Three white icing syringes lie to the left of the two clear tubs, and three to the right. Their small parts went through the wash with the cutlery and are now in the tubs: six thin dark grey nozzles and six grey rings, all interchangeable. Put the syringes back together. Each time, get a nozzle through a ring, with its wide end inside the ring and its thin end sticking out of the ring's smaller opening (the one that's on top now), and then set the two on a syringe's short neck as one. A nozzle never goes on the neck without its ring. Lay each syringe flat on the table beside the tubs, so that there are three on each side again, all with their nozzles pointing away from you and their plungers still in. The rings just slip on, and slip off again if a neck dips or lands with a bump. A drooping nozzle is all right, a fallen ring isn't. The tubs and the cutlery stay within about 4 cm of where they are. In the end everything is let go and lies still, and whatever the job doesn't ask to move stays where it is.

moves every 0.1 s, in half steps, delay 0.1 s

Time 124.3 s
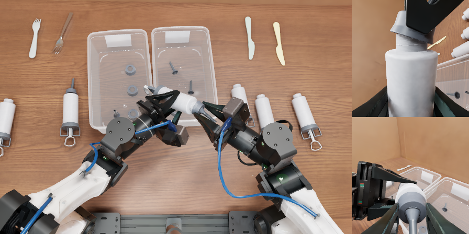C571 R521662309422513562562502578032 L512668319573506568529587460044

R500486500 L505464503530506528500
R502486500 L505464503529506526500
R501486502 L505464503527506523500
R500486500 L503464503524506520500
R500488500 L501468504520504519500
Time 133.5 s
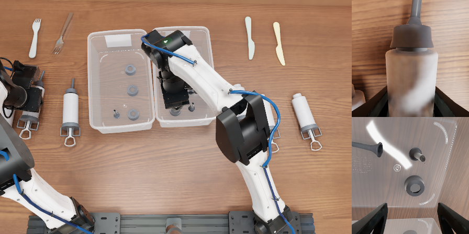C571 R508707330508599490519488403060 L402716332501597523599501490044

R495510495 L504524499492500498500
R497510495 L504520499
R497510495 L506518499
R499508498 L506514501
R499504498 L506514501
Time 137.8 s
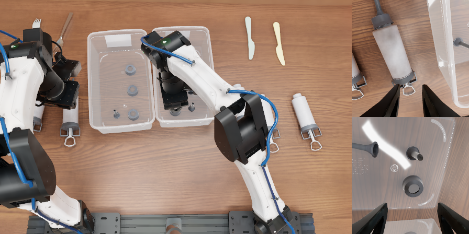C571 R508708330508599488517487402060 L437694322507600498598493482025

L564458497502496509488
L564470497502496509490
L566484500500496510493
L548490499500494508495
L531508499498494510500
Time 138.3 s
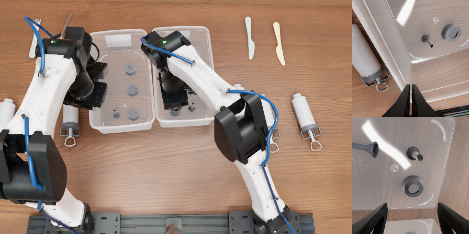C571 R508708330508599488517487402060 L455693320505600492598493479002

L520522501496494509500
L515528499494496509500
L514528495494498509500
L502518499496498507500
L499518498498498508500
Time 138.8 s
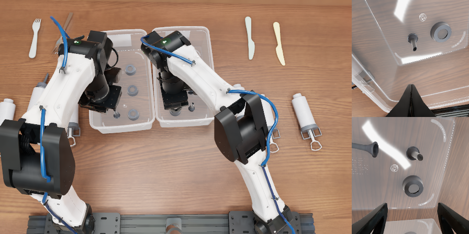C571 R508708330508599488517487402060 L461697318503599485598494480000

L497518497499498506500
L499520496499500506500
L497520495499500506500
L497520495497500505500
L497518495497500505500
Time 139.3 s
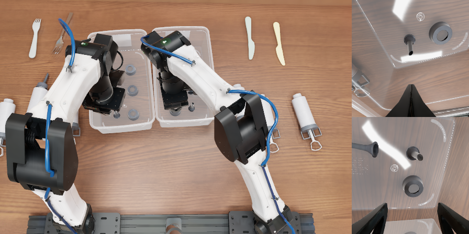C571 R508708330508599488517487402060 L463700318502598483598494481000

L497516495499500506500
L497510497
L494506499
L492504498
L492504500
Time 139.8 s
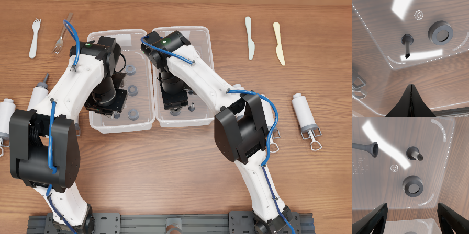C571 R508708330508599488517487402060 L463702317502598481598495481000

L492504500
L492504500
L492502498
L494500499
L496498501
hold
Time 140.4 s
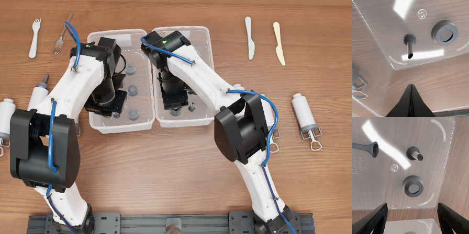C571 R508708330508599488517487402060 L463703317500598481598496481000

hold
hold
hold
R504518493 L502512500502500499506
R507536487 L504528501504500499506
R511546482 L503538497504500499506
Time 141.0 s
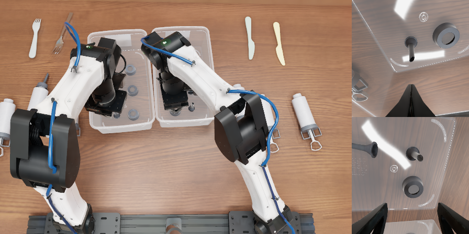C571 R508710329508599488517487402060 L462705318500598483598497481001

R511544482 L502540492504500499505
R507536487 L501532494502500500505
R505530489 L501522496500500500505
R501516496 L504510509500500500505
R498504501 L503504513498500500505
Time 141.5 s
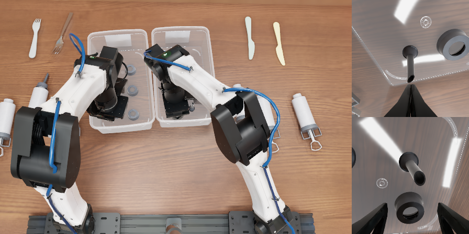C571 R510719327509599487517486403060 L463712318500599486598497480002

R497502503 L505500522500500500505
R495502505 L508494535505500497505
R495502505 L510490546511500497500
R495502505 L510492546511500497500
R495502505 L511498548511500497500
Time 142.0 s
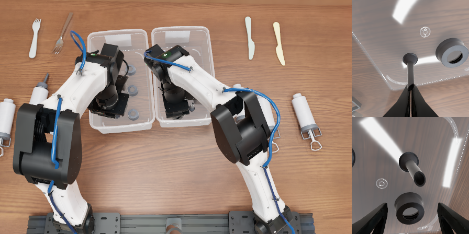C571 R510719327509599487517486403060 L463712320500599487598497480003

R495502505 L512504550513500497500
R495502505 L511506548511500497500
R497504503 L510506544511500497500
R500504502 L510504544511500497500
R500504500 L510502542511500497500
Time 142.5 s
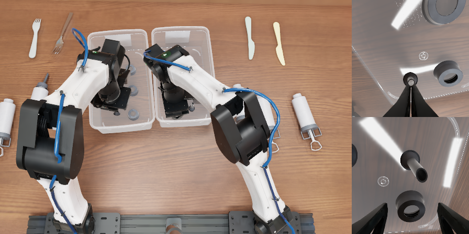C571 R509719327509599488517487402060 L465714327501600494598497480003

R500504500 L508494533509500496500
R500506500 L506488524509500498500
R500506500 L505482514507500498500
R502506499 L502476507507500498500
R502506499 L502472500507500498500
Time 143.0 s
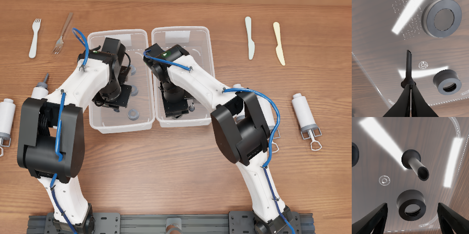C571 R509718328508599488518487402060 L465714329502600497598497480003

R502506499 L500468498509500498500
R502506499 L499468494509500498500
R502506499 L498470491507500498527
R502506499 L498472491507500498527
L498472491505500497513
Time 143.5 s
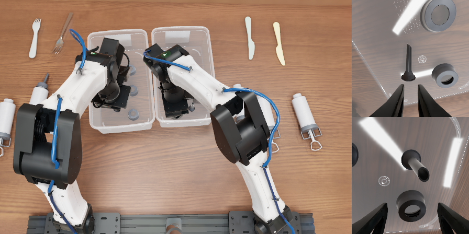C571 R509719327509599488517487402060 L465711328502600499598498480023

L499476494
L499480498
L499484498
L499486498
L500484498
L501484496
L500486500
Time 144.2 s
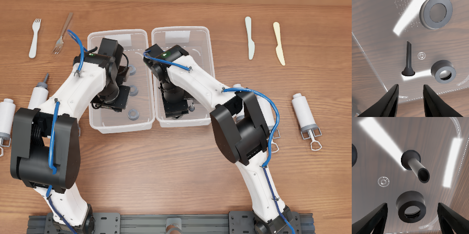C571 R509719327509599488517486402060 L465710328503600501598498480030

L500492500
hold
hold
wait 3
R500500498498500500494
R500500498498500500494
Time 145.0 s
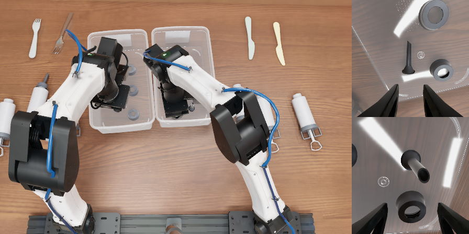C571 R509719327509599488517486402059 L465708328503600502598498480030

R498500500500500500488
R498500501500500500488
R498500501500500500488
R500498502500500500488
R500498502500500500488
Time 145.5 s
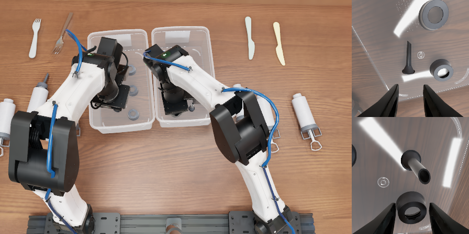C571 R509719327509599488517486402038 L465708328503600502598498480030

R498498501500500500488
R498498501500500500488
R500498502500500500494
R500498500500500500494
R498474501500500500494
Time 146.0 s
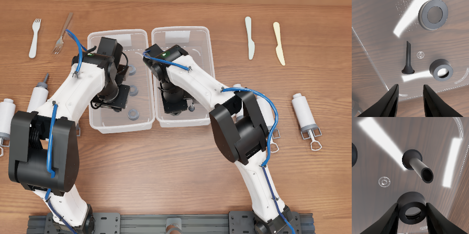C571 R509719328509599488517486402033 L465708328503600502598497480030

R497452505500500500504
R493428513505498503500
R492416515509496504500
R497424512510496502500
R503418515524490504500 L499510496502500509500
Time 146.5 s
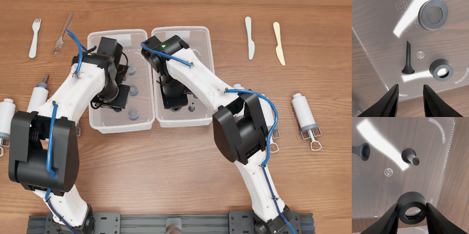C571 R508710328510599486517485403033 L465708328503600502598497480030

R509410514536482505500 L498518493504502517500
R518398511547476503500 L494526490506502526500
R521392505551472502500 L494524499511502531500
R528404503549470500500 L490528500511498531500
R533420500548470495500 L485530504511496530500
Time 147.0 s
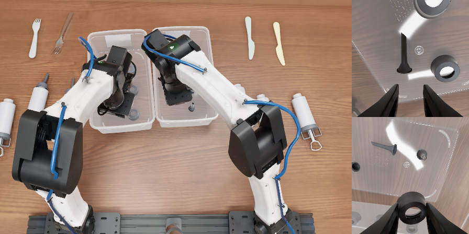C571 R509697331505599509525508404033 L466713324494600502597506476030

R535430498547472493500 L482538508509496521500
R536432494547472493500 L479548509505496514500
R536430494549472493500 L483540510502496511500
R536430494549472491500 L489530510498496510500
R537430492550474489500 L491520510498496508500
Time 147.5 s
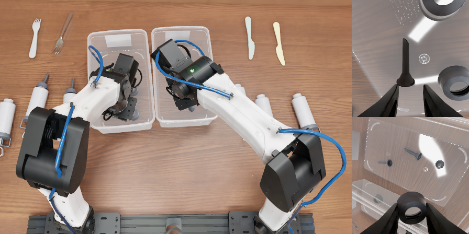C571 R512686332499592540538537415033 L465718325487599507596515476030

R535434490550474489500 L493516513501496506500
R537436491548476489500 L493512513501496506500
R538438489548476487500 L495512513501496506500
R536440488548478487500 L495512513501496506500
R535442484549478485500 L495510513502496507500
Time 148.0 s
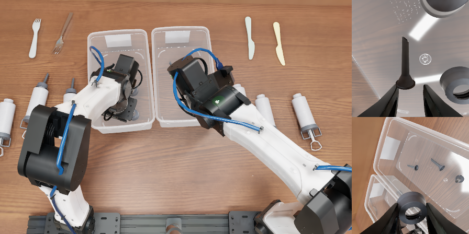C571 R516676333490574567547563438033 L464719325486599506596515476030

R535444484549478485500 L495508513503498505500
R535446482549480485500 L495508511
R533446481547482485500 L497508505
R534448479547482483500 L498508501
R534450479547484483500 L498508500
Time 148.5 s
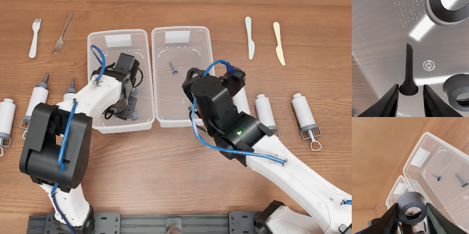C571 R519664333480547586553579469033 L464719326484598507596517477030

R532454477547484483500 L498508500
R532456477547486483500 L498508500
R532458477547486483500 L499508498
R528458476547486483500 L499508498
R525458473547486483500 L499508498
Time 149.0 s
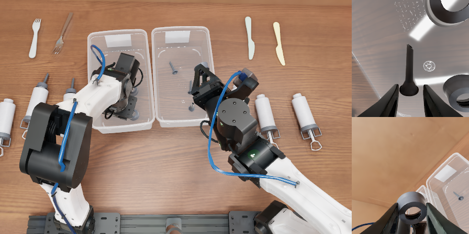C571 R522653331472516595555584502033 L464719327484598507596517477030

R522460470545486482500 L499508498
R520460470547488483500 L499508498
R518460467547488483500 L499508498
R516462467548488481500 L499508498
R515462463548490481500 L499508498
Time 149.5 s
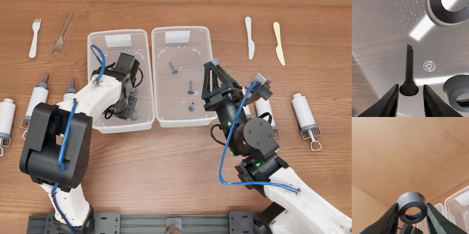C571 R526642328467485593555577533033 L464719327484598507596517477030

R514460460549490483500 L499508498
R509466461547490483500 L499508498
R507476465542492481500 L499508498
R500494473529494480500 L499508498
R500496475525494481500 L499508498
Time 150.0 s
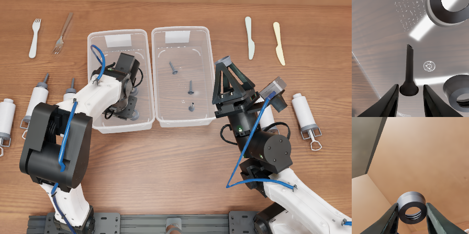C571 R529630323462456581555560558033 L464719327484598507596517477030

R504494476524496485500 L499508498
R504494476522496487500 L499508498
R503498478519498488500 L499508498
R503502480515498489500 L499508498
R504504483513500489500 L499508498
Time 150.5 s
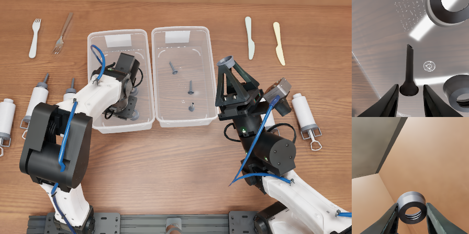C571 R530626320458446573554549568033 L464719327484598507596517477030

R507502481515500489500 L499508498
R507498479517500490500 L499508498
R504504483513500491500 L499508498
R504508484508500492500 L499508498
R503510488504502493500 L499508498
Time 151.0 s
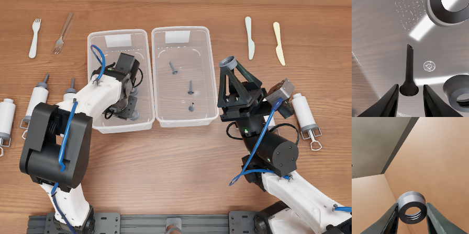C571 R530624319456441568554543572033 L464719327484598507596517477030

R505510489504502493500 L499508498
R505510489503502495500 L499508498
R505510489503502495500 L499508498
R505504489503502495500 L499508498
R504500491 L499508498
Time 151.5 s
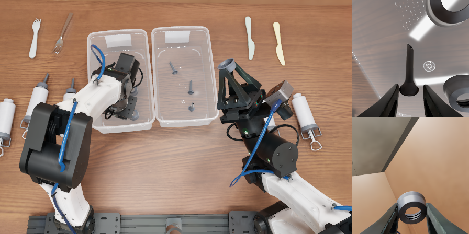C571 R530626318455442567555541573033 L464719327484598507596517477030

R504494491 L499508498
R503496495 L499508498
L499508498
L499508498
L499508498
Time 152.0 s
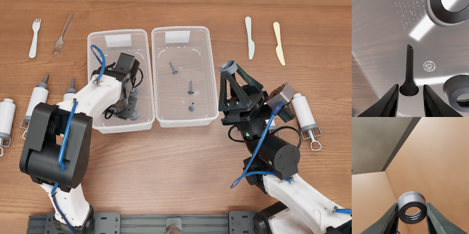C571 R531625317454441567556539573033 L464719327484598507596517477030

L499508498
L499508498498500501494
L499508498498500501494
L497508497498500501488
L497506495498500501488
L497506495498500501492
L497506495498500501494
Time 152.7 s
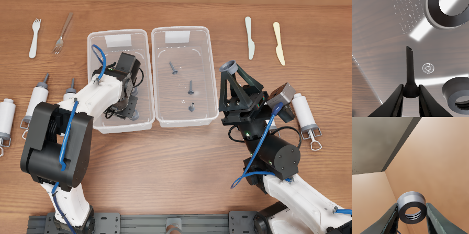C571 R531625317454441567556539573033 L464719327484598507596517477019

L495506495498500501494
L497506495498500501494
L499482494498500501504
L504456491
L510428494500502502500
L517404506509506498500
L523396514515508496500
L523382514519520496500
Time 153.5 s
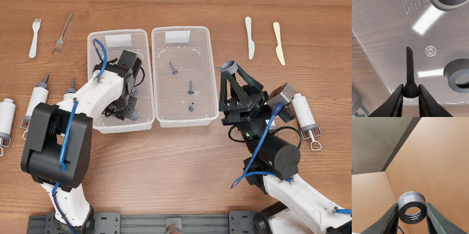C571 R531625317454441567556539573033 L464714324480598501595520476019

L523374514523530499500
L522382512520534501500
L520382511522540503500
L517380508521548505500
L515376506523554508500
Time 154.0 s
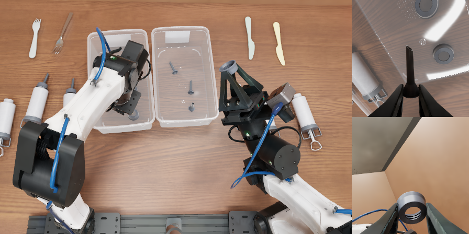C571 R531625317454441567556539573033 L467698325477597510589525462019

L515372506523556508500
L513376505522558510500
L512380501522558510500
L511380498520558511500
L511380497520558511500
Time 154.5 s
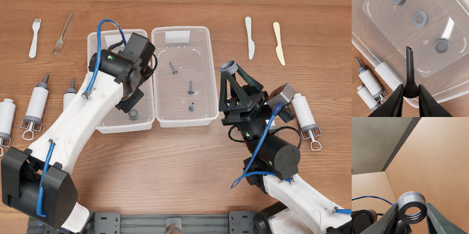C571 R531625317454441567556539573033 L469681326476594525571535438019

L511380497522560512500
L512382493522560512500
L511380488519560513500
L512380486519560513500
L512382486521558513500
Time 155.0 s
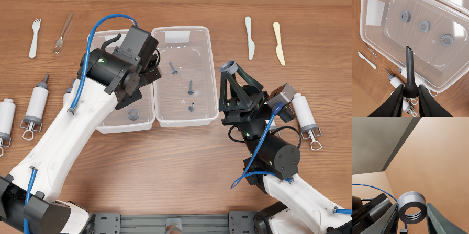C571 R531625317454441567556539573033 L471665326478589540543545422019

L511384482521558513500
L511386480521558513500
L512386478521560513500
L514386477521560515500
L515388473521560515500
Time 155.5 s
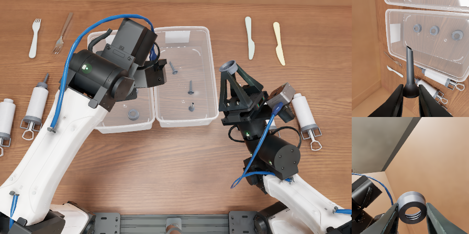C571 R531625317454441567556539573033 L474649327485583554511556418019

L519392472521558515500
L522394468523558516500
L529396466523558516500
L529396464523558516500
L534400463523558516500
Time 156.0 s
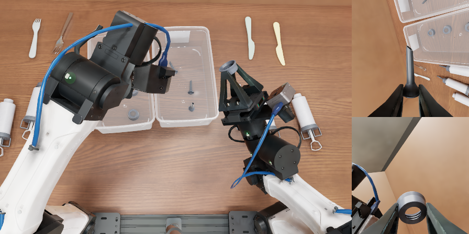C571 R531625317454441567556539573033 L480634326495576565477563426019

L536404463523558516500
R481500487500492502500 L542414463522558518500
R461500474500484502500 L546420464522556520500
R442500459500476500500 L550434463520554519500
R434500451502472500500 L548444464518548519500
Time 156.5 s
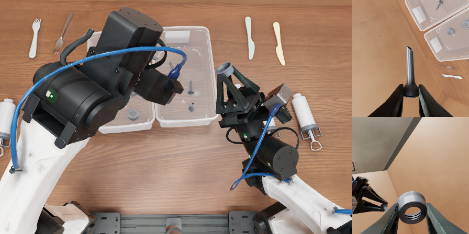C571 R527625315451441565553539575033 L488619324509566575448567447019

R442500457500476500500 L537456468515540516500
R449500463500478500500 L539464466514536512500
R456498469500482500500 L537470466512530509500
R460498472500484500500 L537470466513528507500
R470498480500488500500 L523472473512520503500
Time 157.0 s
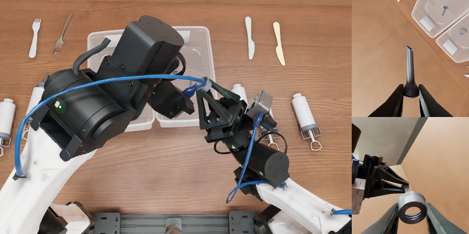C571 R517626307442441556540539583033 L498616320519563575431563465019

R482498489500494502500 L514476475510512500500
R489498495 L508484475507508498500
R492498498 L506490475505506497500
R494498501 L504496476503506497500
R494498501 L502496474503504497500
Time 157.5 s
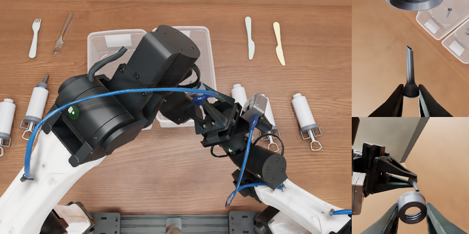C571 R515626305440441554537539584033 L503615318522561576427562471019

R496498501 L501492471503504495500
R498498501 L499488471504504493500
R500496502 L492484473504502493500
R500496502 L486478474504502493500
R500494500 L483476475504502491500
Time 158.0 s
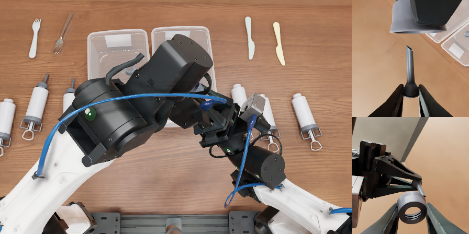C571 R514626305440442555537540584033 L506618317521562576426561471019

R500494498 L483476477504502493500
R500492498 L483476475504504493500
R500494500 L485474476504504491500
R500494500 L487478478504504493500
R500494500 L493486486501504494500
